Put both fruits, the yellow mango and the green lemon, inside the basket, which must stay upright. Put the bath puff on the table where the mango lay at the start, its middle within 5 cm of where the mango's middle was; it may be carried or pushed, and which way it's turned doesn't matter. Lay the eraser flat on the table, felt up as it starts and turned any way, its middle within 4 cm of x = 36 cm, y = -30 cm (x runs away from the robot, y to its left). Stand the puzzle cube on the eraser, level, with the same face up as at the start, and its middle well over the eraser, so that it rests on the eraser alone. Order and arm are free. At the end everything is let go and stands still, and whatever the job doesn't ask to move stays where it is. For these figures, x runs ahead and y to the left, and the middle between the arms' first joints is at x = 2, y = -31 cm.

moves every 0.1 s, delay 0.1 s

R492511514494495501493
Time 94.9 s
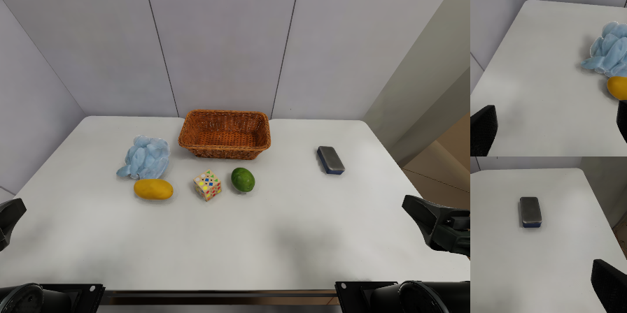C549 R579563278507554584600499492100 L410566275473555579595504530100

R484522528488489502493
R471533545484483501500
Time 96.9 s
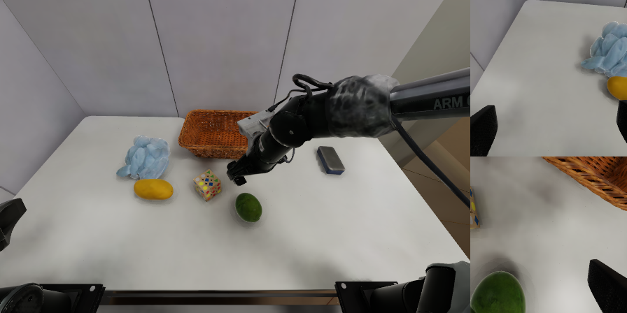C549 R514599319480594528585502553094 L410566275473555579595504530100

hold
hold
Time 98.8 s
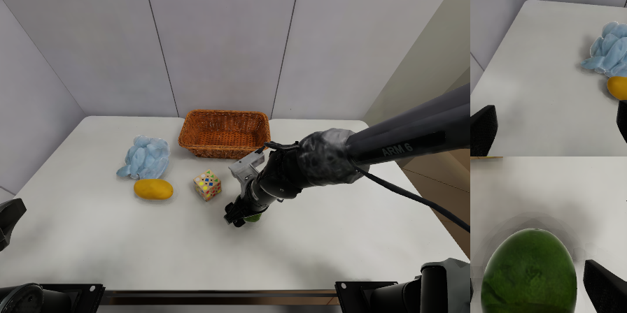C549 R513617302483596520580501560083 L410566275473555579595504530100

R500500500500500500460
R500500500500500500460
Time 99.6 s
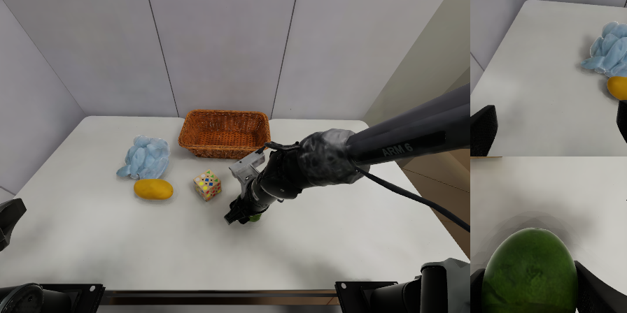C549 R513617302483596520580501560061 L410566275473555579595504530100

R499445519501506499490 L513518519484522514487
R496433532501508500490 L518523525481529517500
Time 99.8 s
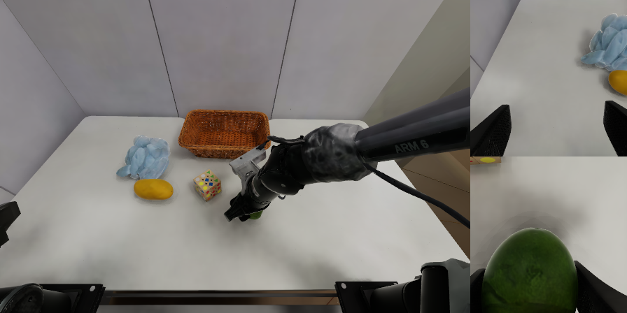C549 R513612303485597521581500558061 L410568276475559577597511524077

R494439550502508500490 L522524529481533517500
R493449561502508499490 L524524530481535517500
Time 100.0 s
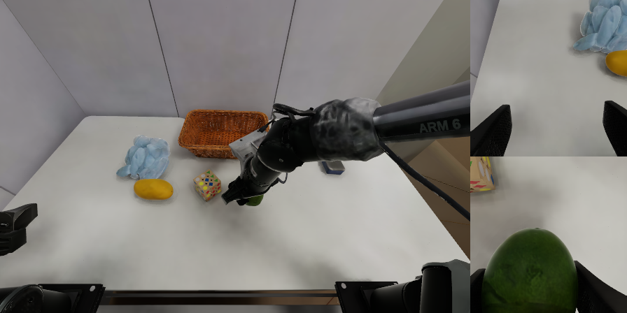C549 R512602309486596523584499554061 L412571280481565573597522506076

R493461569501508499490 L525525530482536517500
R494470571501509498490 L526525530483536516500
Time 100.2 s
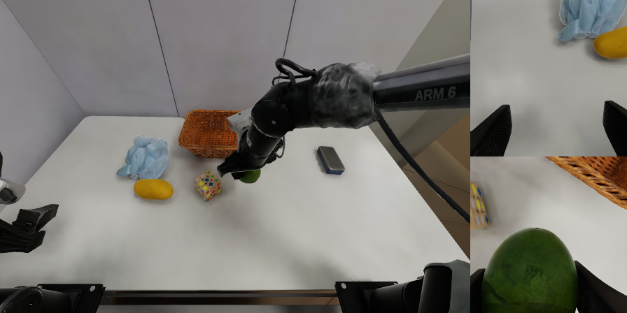C549 R510594320487596525587498550061 L415575284488572568594531485076

R494474572500508498490 L527526530484536515500
R494474572501508499490 L527526530484537514500
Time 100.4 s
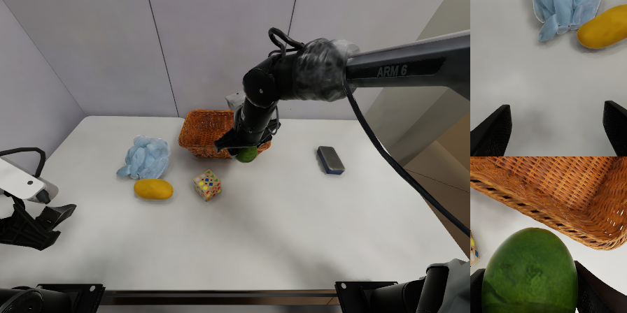C549 R509590333490596527589497545061 L419579289493578562586536464076

R493492569501508499490 L529526530484538513500
R493510565501508499490 L531525530485538513500
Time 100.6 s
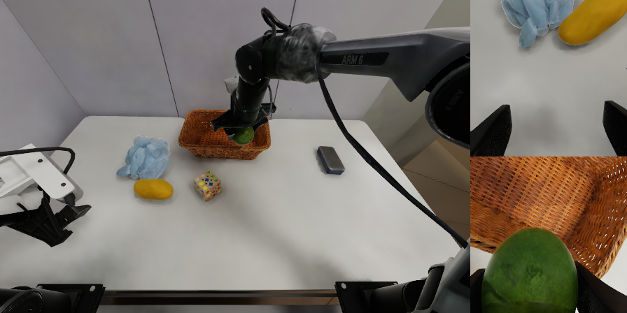C549 R507587346492595529592496540061 L422583293498584554573538443076

R494537550501508499490 L532522532487538511500
R496555537501508499490 L533523532487538511500
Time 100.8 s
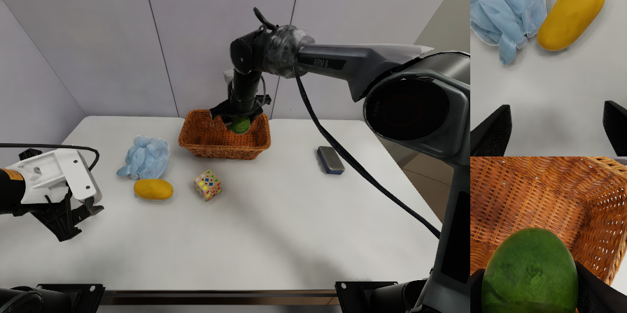C549 R506590356493595529593496536061 L427587298502589545557536426076

R498554523501505499490 L535524532488540510500
R496545518502503501490 L537525531489540509500
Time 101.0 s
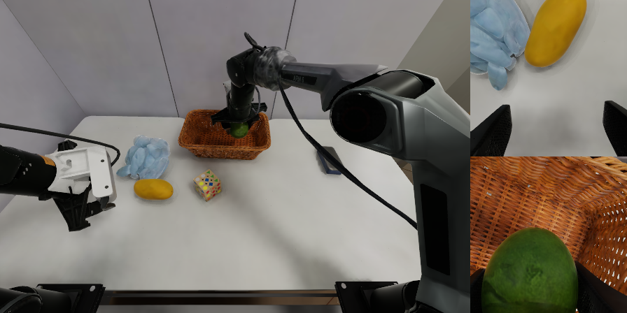C549 R506601361497596528595494532061 L432591303505593536537532413076

R496526513503501502490 L534524528493536507500
R496515510503500502490 L532522524496532505500
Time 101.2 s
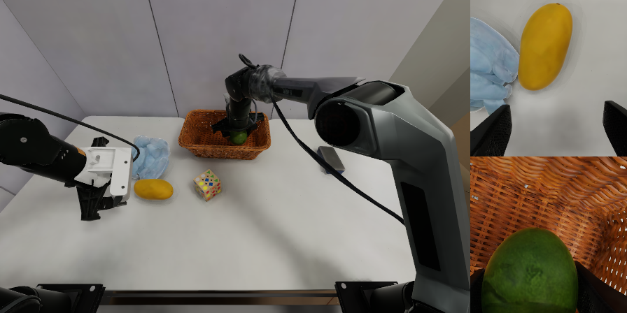C549 R506610363497596528595494531061 L437596308507596527516526405076

R498505506 L521514516499521502500
R498500504 L513507509500511500500
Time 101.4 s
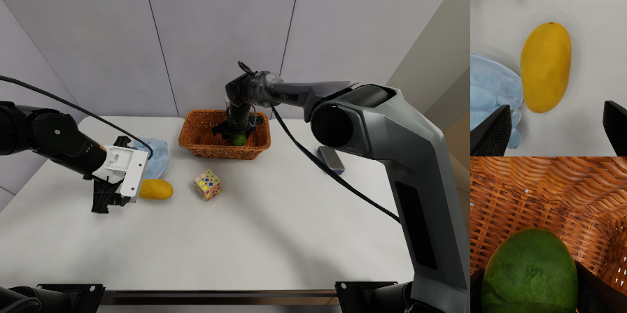C549 R505612364496596529595494530061 L441599312509597524498524403076

R499497503 L507503504500504499500
R499497502 L505502503
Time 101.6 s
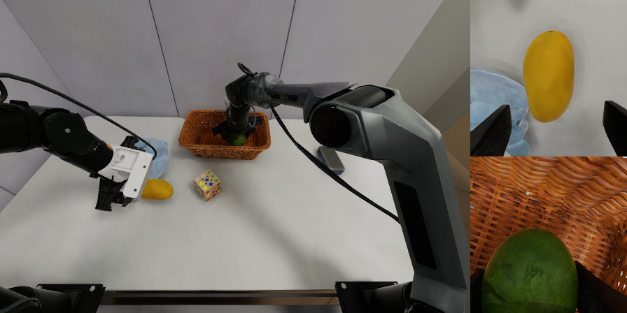C549 R505613365496595530595494531061 L443600313510597523493524403076

R499497502 L504501502
R499497502 L504501503
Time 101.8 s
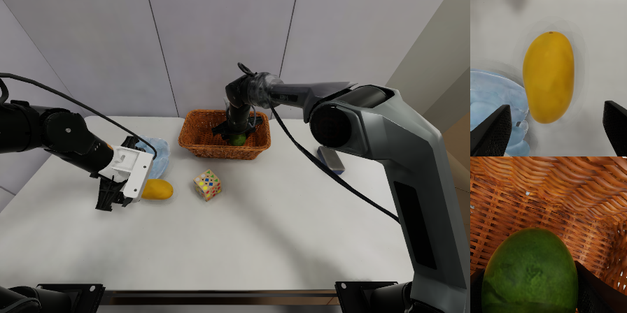C549 R505613365496595530595494531061 L443600313510597523493524403076

R499497502 L504501502
R499497502 L503501501
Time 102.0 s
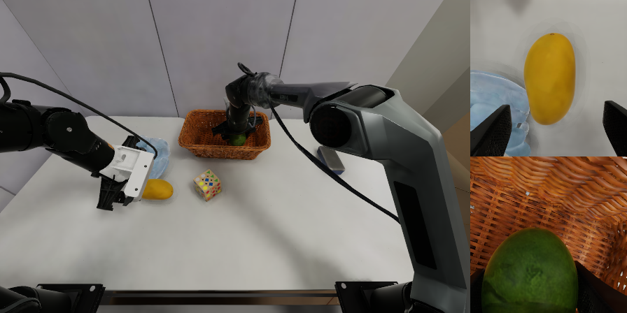C549 R505613365496595530595494531061 L443600313510597523493524403076

R499497502
R499498501
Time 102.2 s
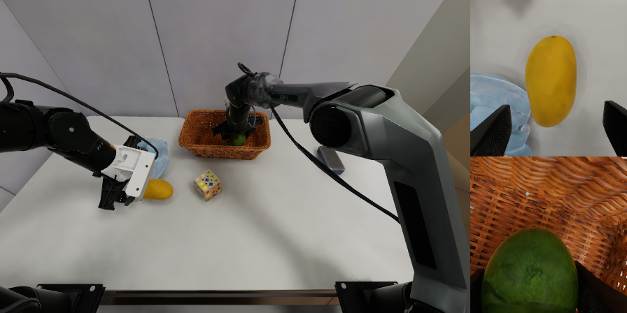C549 R505613365496595530595494531061 L444600314511597523493524403076

R499498501
R500498501
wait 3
R499499500500500500527 L503515505
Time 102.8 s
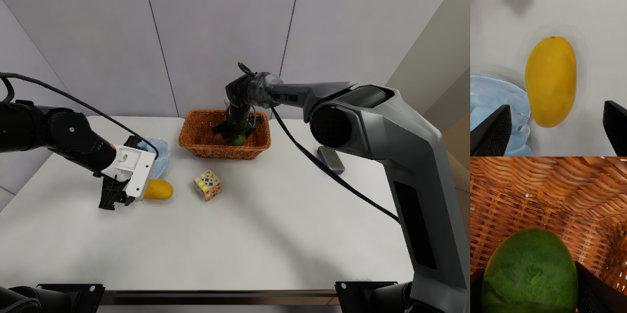C549 R505613365496595530595494530061 L444600314511597523493524403076

R499499500500500500527 L506529510501499500500
R500481494500500500523 L506539512
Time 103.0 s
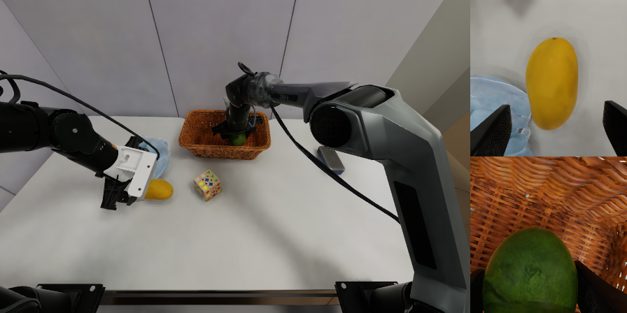C549 R505612365496595530595494530064 L444601314511597523492524403076

R502463486500500500505 L505543510
R516445479499502500513 L503535506
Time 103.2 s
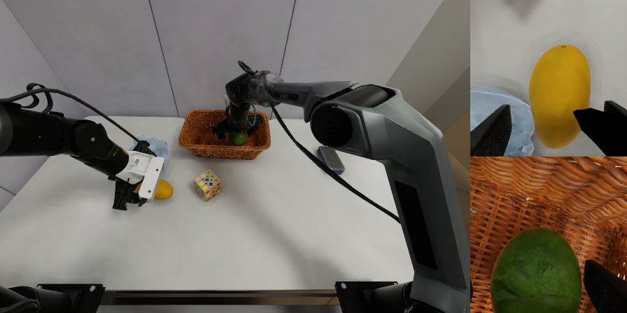C549 R505610365496595531595495530086 L446609317511597524493525403076

R530436473498503500513 L502527503
R552451472497505500507 L500515500
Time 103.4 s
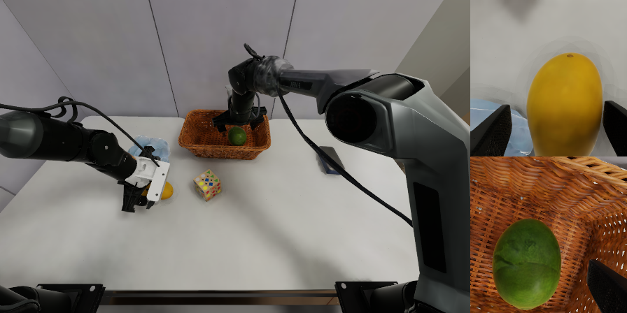C549 R507600363495594533596495529095 L447614319511596524494525403076

R569468473496507500500 L499508497
R571487478495507500500 L498504496
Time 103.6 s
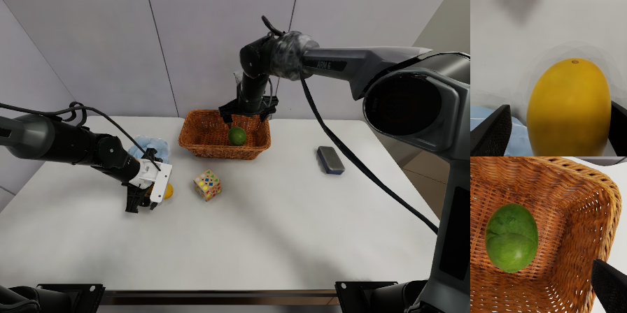C549 R515590359496594533596495526099 L447616320511596525493526404076

R562496483496506500500 L498503495
R535500489497503501500 L498503495499500500494
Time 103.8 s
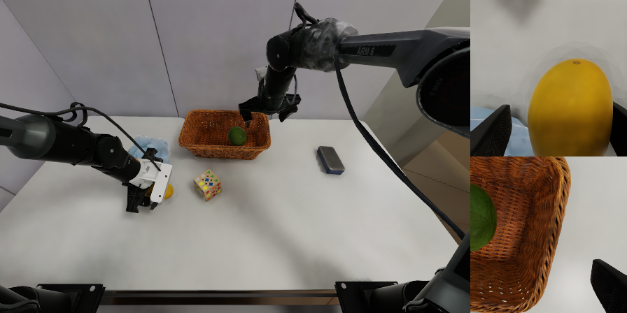C549 R525587357498595531597495522099 L447617320511596525493526404076

R514501493 L498503494499500500494
R500502495 L498502496499500500492
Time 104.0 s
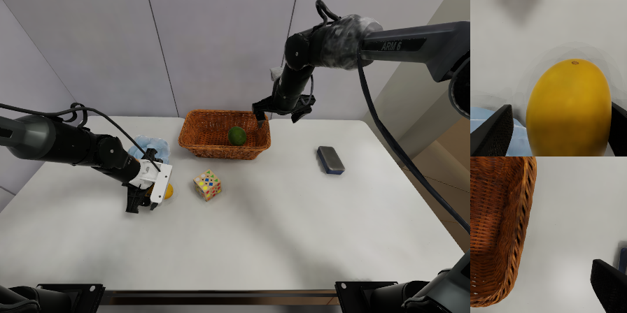C549 R534587355499595530598495519099 L447617319511596525493525404072

R497502495 L498501498499500500495
R497502495 L499500499500500500460
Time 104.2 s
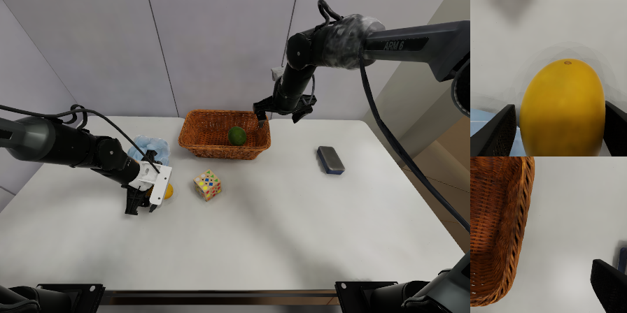C549 R535587355498595530598496519099 L447617319511596524493525403069

R498502495 L499500499500500500460
R498502496 L500500499500500500460
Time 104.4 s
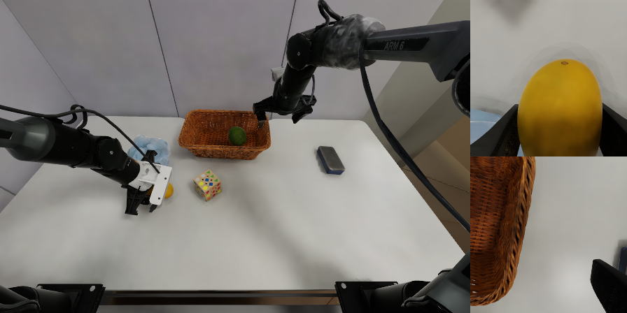C549 R535587355498596529598496519099 L447617319511596524493525403057

R498501497 L500500499500500500460
L500500499499500500460
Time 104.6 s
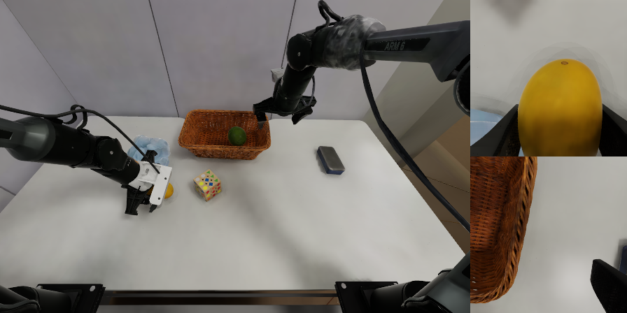C549 R534587354498596529598497519099 L447617319511596524493525403055

L499500499500500500460
L500500499
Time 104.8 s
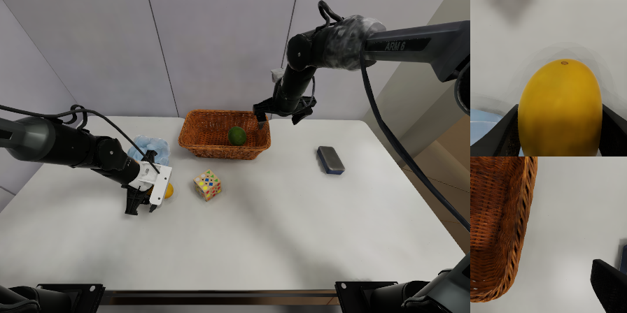C549 R534587354498596529598497519099 L447617319511596524493525403055

hold
hold
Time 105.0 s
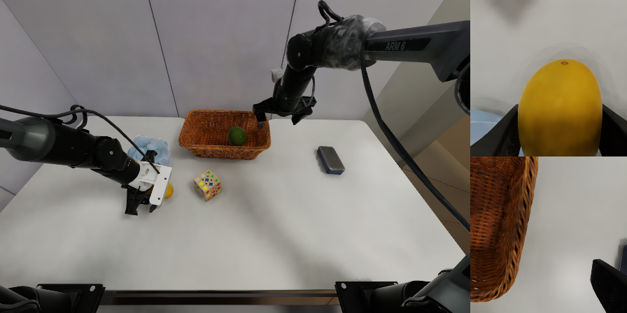C549 R534587354497596529598497519099 L447617319511596524493525403055

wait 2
R516505497500502500500 L500483501499497500490
R532511494500504501500 L501466502499495499490
R552518490499506501500 L505444508500489498490
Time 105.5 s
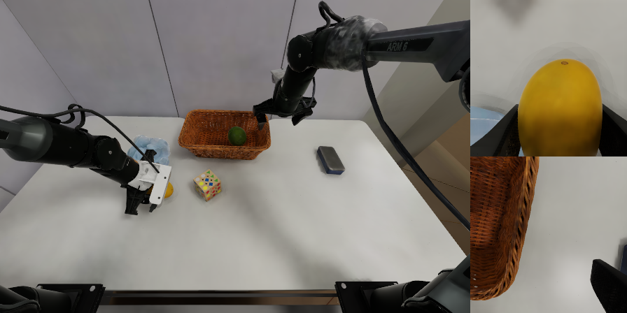C549 R534587354497596529598497520099 L447617319512596525494525403055

R567522490499508501500 L508430515500484498490
R573523489499509501500 L515427527501480497490
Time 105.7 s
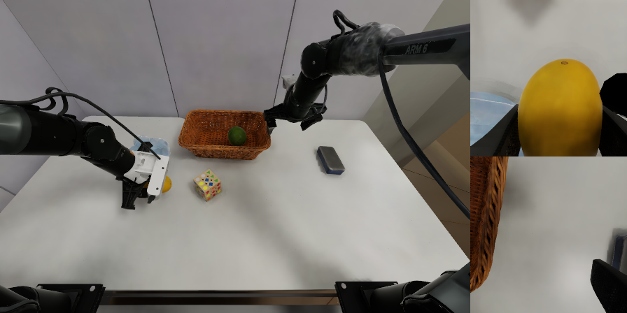C549 R541590352497596528598498517099 L447610319511596524499524403055

R574523488499509501500 L522431535501479497490
R574523488499508502500 L531450547501479497490
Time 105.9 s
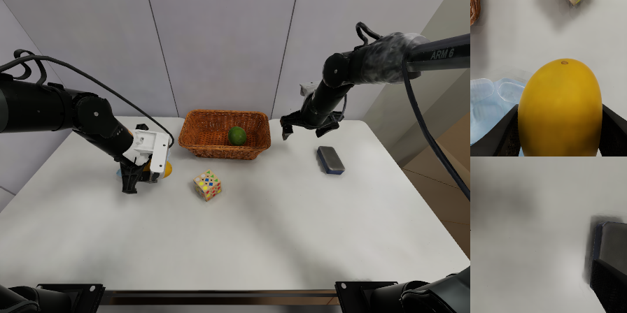C549 R556595349498596527599499511099 L450595323510596525512524404055

R573523488499508502500 L538466556501479496490
R565521489500507501500 L541481561500479496490
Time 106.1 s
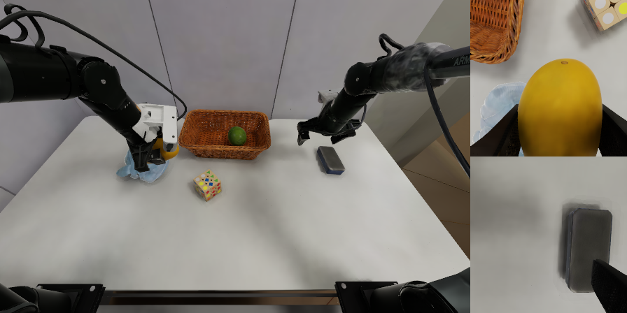C549 R568599346499597526600500506099 L456587331509596527524524406055

R556518490500506501500 L543486562500479496490
R535511494500504500500 L543487563501479496490
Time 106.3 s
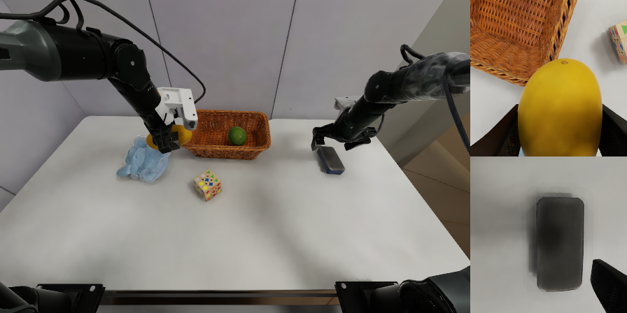C549 R578602344499597526600501502099 L462585341509596528535523409055

R517505498 L543487564501479496490
R506503500 L538506560501479497490
